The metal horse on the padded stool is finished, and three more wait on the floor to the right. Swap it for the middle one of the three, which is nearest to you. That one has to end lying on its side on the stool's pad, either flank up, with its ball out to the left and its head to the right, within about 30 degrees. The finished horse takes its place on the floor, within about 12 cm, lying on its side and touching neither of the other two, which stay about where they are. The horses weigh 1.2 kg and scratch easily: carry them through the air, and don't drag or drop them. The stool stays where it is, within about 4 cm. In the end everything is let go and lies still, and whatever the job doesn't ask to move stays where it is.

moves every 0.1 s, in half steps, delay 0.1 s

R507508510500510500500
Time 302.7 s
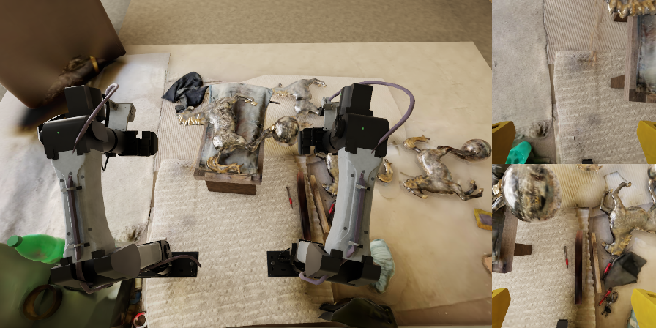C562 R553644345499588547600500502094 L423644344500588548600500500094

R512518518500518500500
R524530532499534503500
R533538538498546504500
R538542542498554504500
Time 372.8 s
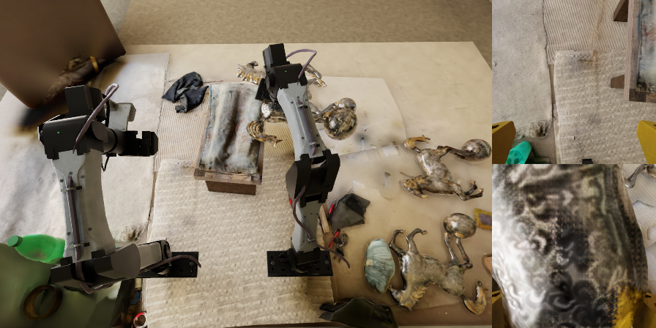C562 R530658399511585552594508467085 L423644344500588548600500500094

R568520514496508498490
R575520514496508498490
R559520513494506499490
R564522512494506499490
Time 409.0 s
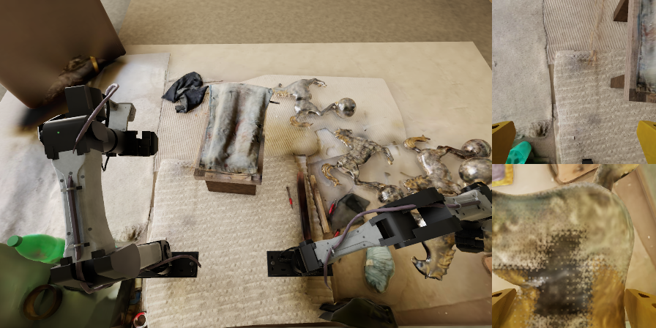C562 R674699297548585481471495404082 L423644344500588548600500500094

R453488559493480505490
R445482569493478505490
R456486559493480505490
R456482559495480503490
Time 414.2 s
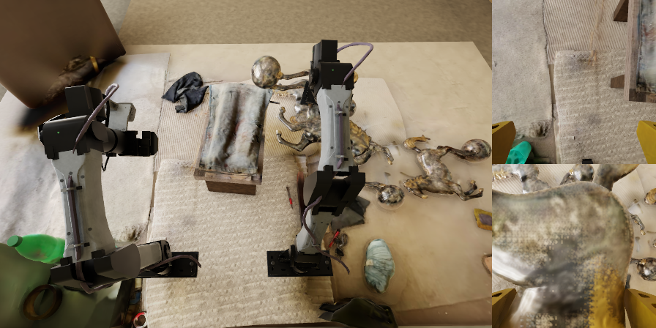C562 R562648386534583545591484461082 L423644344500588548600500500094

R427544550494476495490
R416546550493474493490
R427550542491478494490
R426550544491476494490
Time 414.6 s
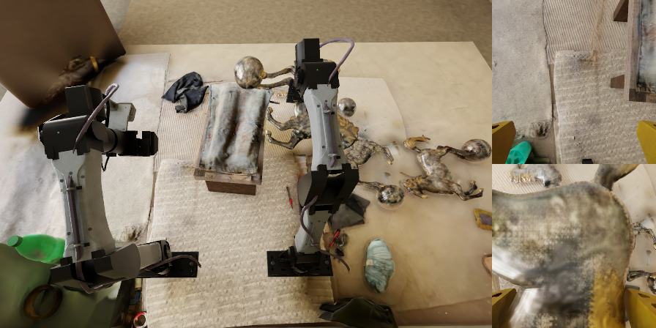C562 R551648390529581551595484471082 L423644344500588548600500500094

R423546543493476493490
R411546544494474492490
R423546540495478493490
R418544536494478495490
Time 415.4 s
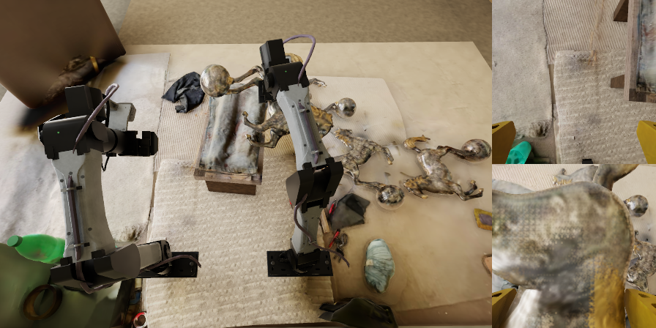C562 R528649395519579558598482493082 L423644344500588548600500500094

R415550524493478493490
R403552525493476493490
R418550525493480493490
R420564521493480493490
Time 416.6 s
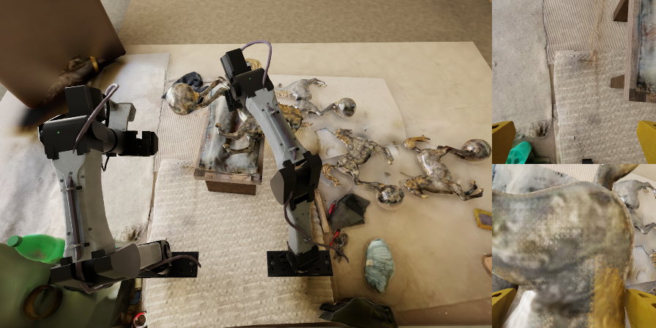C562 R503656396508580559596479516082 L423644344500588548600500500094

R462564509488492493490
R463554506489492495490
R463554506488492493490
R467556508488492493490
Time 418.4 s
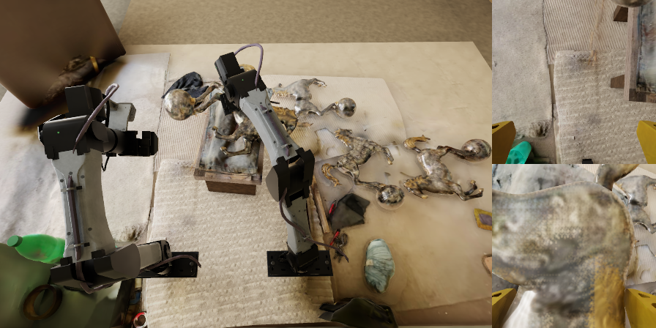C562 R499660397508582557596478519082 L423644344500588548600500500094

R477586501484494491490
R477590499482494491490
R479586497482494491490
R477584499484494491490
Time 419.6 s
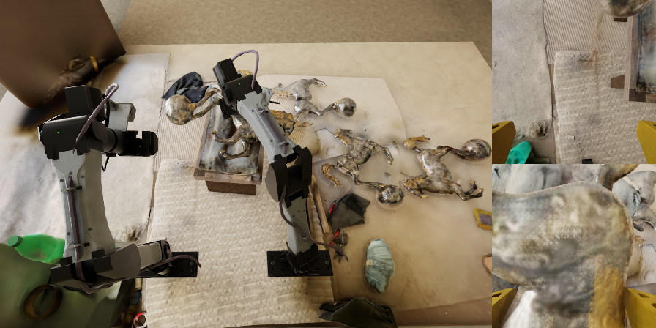C562 R497666397508583555595478520082 L423644344500588548600500500094

R481598496480494489490
R479596495480494489490
R478598496480492489490
R479598495480492489490
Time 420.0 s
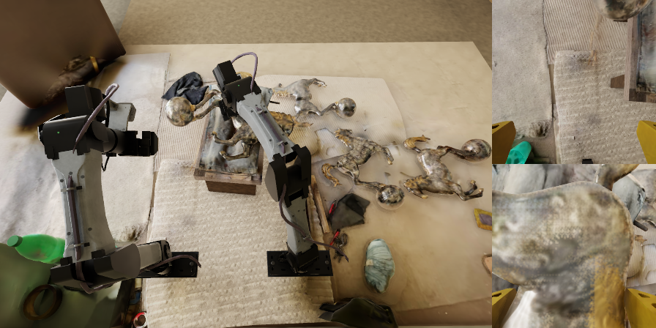C562 R497668397508583555595477521082 L423644344500588548600500500094

R479600495480492489490
R481602494480494489490
R481600494480494489490
R483600492480494489490
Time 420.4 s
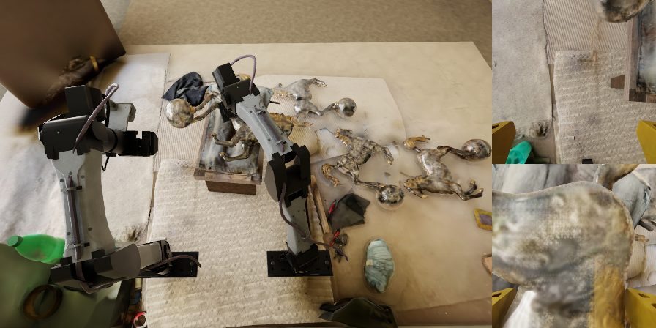C562 R497671398508584554595477521082 L423644344500588548600500500094

R483600492482494491490
R483598492482494491490
R484596491482494491490
R484594491482494491490
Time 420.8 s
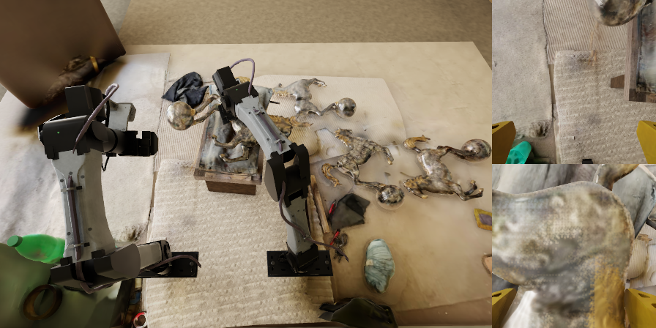C562 R496674398508584554595477521082 L423644344500588548600500500094

R484594491484494491490
R485596489482494491490
R487596487482494491490
R487594485482494491490
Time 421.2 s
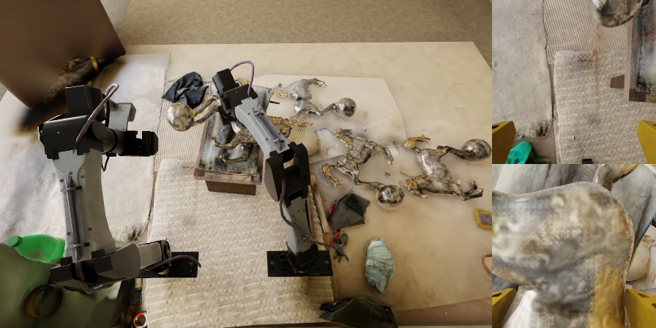C562 R496676399508584554595477521082 L423644344500588548600500500094

R500500500500500500490
R500500500
hold
hold
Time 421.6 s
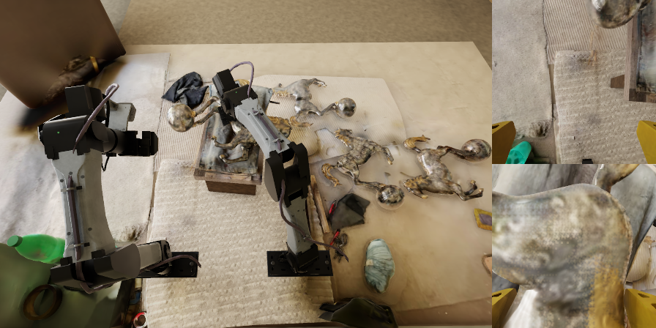C562 R496677399508584554595477522082 L423644344500588548600500500094

R496500501
R496500501
R499526498497500499490
R499550496494500499490
R502570489483500492490
R506594481468500485490
R506592481468500485490
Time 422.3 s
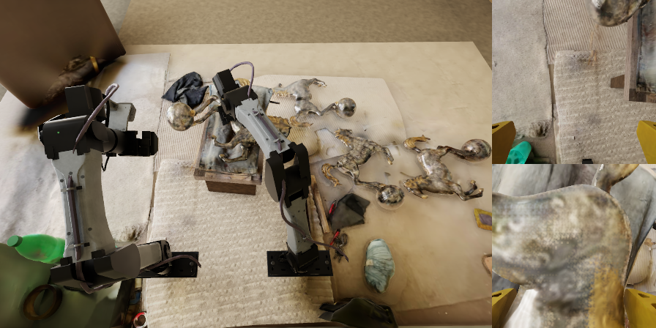C562 R496677398508584554595477521082 L423644344500588548600500500094

R498584494476500490490
R496586498480498492490
R496586498480498492490
R492546503491498497490
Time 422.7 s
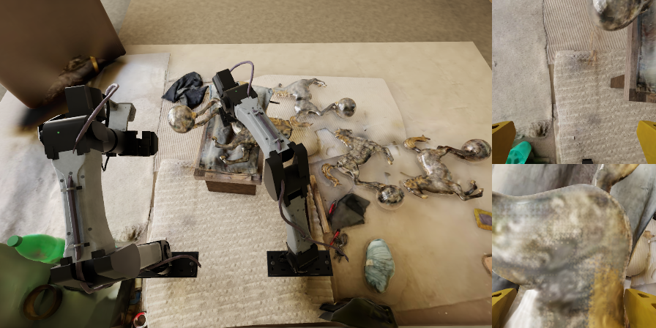C562 R497677397509585551595476522082 L423644344500588548600500500094

R488506511501498502490
R488508511501498502514
R490510510501498502513
R491514508500498500511
R502564489482496491500
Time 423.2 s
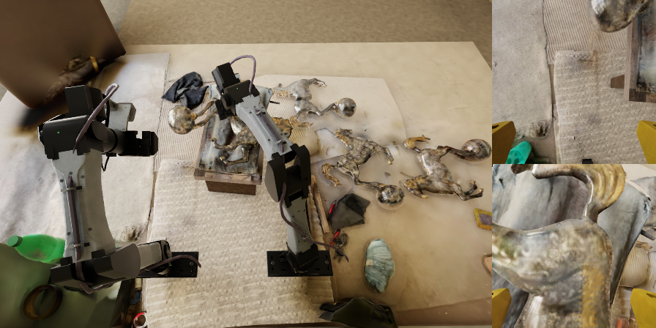C562 R495666400504579561596481518093 L423644344500588548600500500094

R502618489469496483500
R500644490465496480500
R500644490465496480500
R500644490464496479500
R500646490464496479500
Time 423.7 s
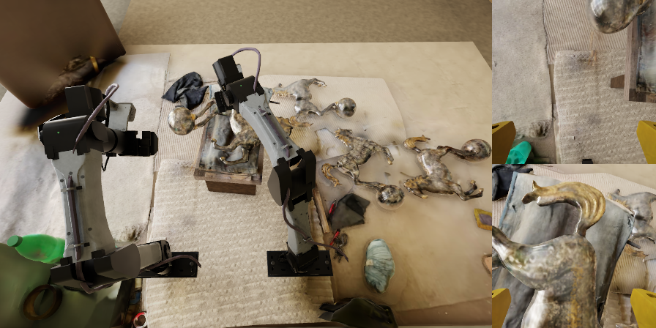C562 R495659400502576565597483517093 L423644344500588548600500500094

R500644490464496479500
R502646489464496479500
R502646489464494479500
R503646491464494479500
R502646489464494479500
R500646490464494479500
R499646488464494479500
R499646488464494479500
R500646490464494479500
R500646490464494479500
R500500500500500500500
hold
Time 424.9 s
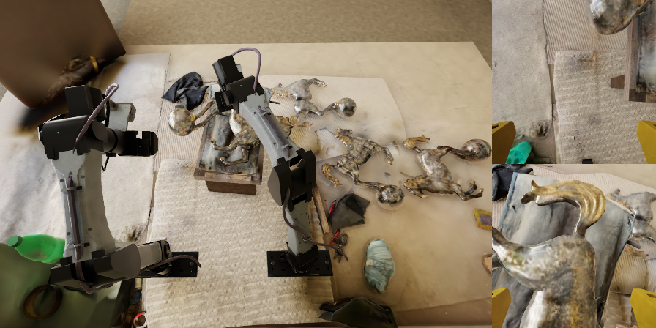C562 R495659401502575566597483516093 L423644344500588548600500500094

R501514497
R499570498482498488500
R493630507468496481500
R492654513463496477500
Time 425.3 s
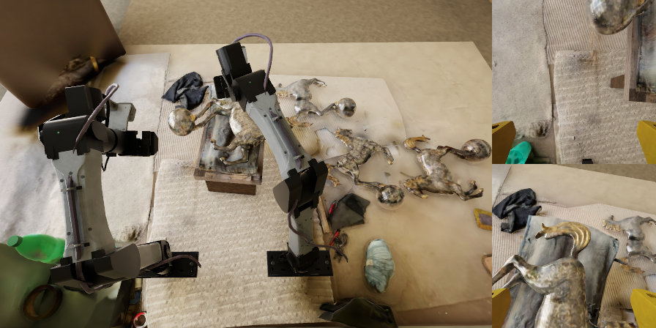C562 R496640399496564577599490513093 L423644344500588548600500500094

R492654513463496477500
R491654511463496477500
R491654511463496477500
R491654511463496477500
R491654511463496477500
R491654511463496477500
R491650516466496479500
R497634499469496480500
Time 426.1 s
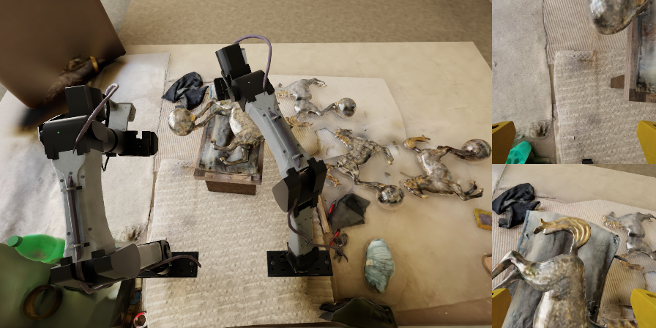C562 R496644399498567574598489514093 L423644344500588548600500500094

R504594481478498486500
R511556463486498490500
R519526453493498493500
R516506463
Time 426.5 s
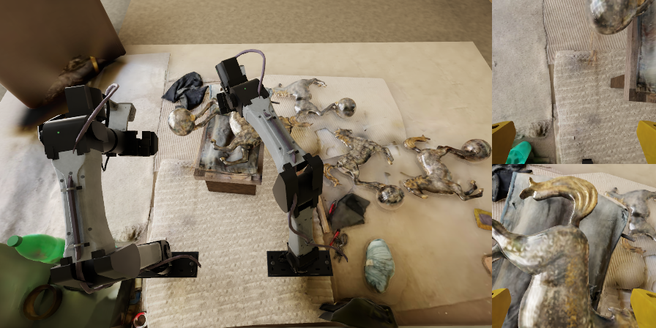C562 R498656395502575566598485515093 L423644344500588548600500500094

R511506466
R509522470494498495500
R507534471490498492500
R503532476493498493500
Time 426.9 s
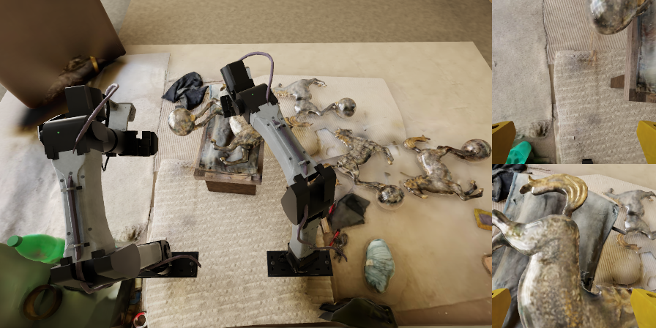C562 R501652389501573568598486515093 L423644344500588548600500500094

R501530480493498493500
R499530481493498493500
R498530482494498495500
R498530482493498493500
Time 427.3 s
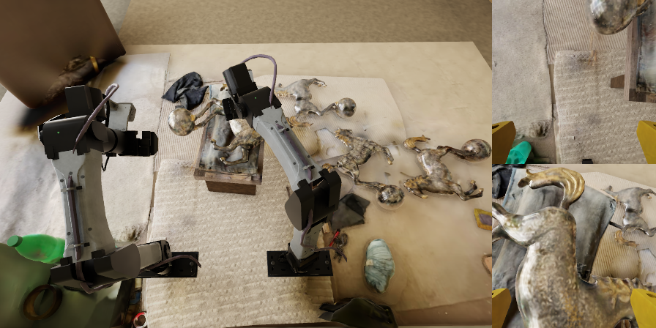C562 R502652386501574568598485515093 L423644344500588548600500500094

R498528482494498495500
R497530485494498495500
R495532489493498493500
R492532496493498493500
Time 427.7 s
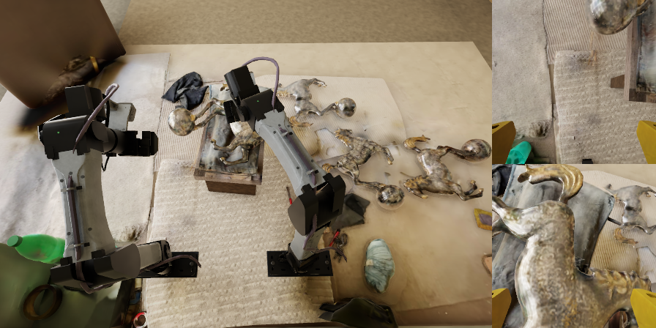C562 R503651384501574568598485515093 L423644344500588548600500500094

R491534497493498493500
R492534498493498493500
R492534498493498493500
R493534497493500493500
R492534498493500493500
R492534498493498493500
R492534498493498493500
R493534497493498493500
R493534497493498493500
R493534497493498493500
R493534497493498493500
R492534498493498493500
R493528500494500495500
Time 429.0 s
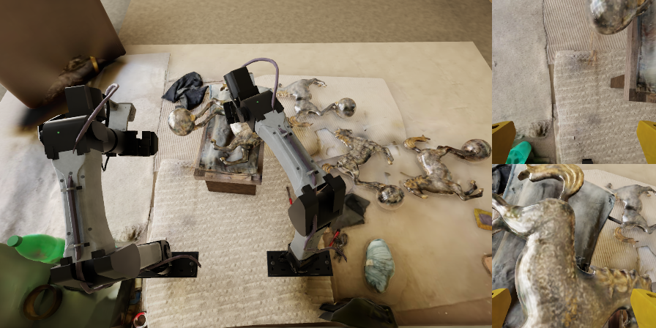C562 R503652383501574567598485516093 L423644344500588548600500500094

R494522502495500496500
R497522502495500496500
R497522502
R497522502
R497522502495500496500
R497522502
R497522502
R497522502
R497520502
R497520502
R498518504
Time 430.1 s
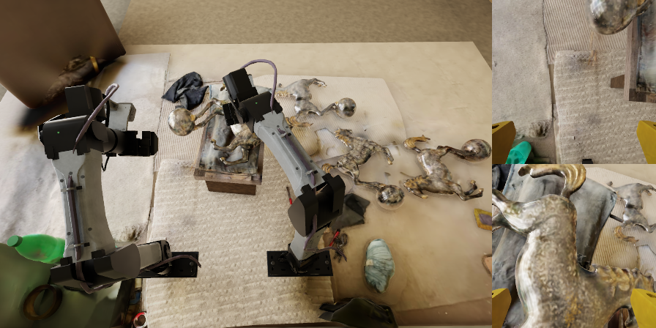C562 R503653383501574567597484516093 L423644344500588548600500500094

R498518504
R495518503
R498518504
R498518504
R498518504
R498518504
R498518504
R498518504
R497518502
R497514502
R498508501
R498504501
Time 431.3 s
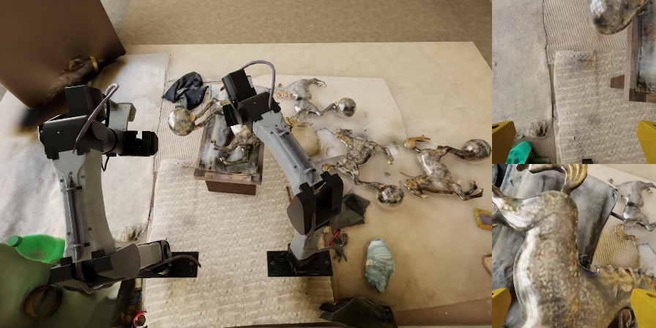C562 R502654383502575566597483516093 L423644344500588548600500500094

hold
hold
hold
hold
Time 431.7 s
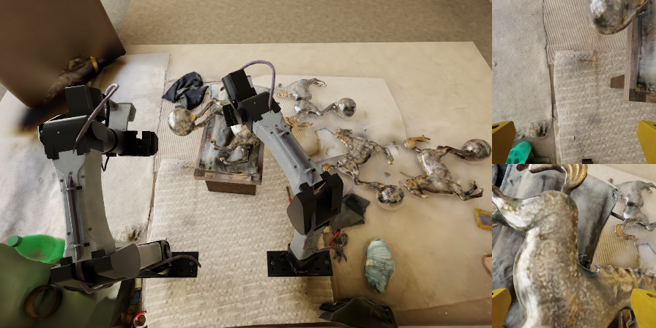C562 R503654383502575566597483516093 L423644344500588548600500500094

done
